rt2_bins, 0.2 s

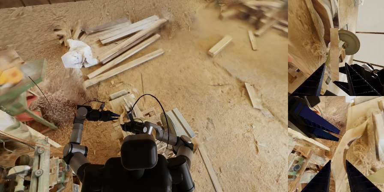R 413 102 76, 54 65 -54, 50 -76 -42, 33. L 469 137 88, 13 -87 -47, 2 -47 88, 45. Camera -117 -41 1228, 56 -3 -83, -8 -100 -2

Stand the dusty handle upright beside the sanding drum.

0 128 128 128 128 128 128 255 129 116 121 128 128 128 147
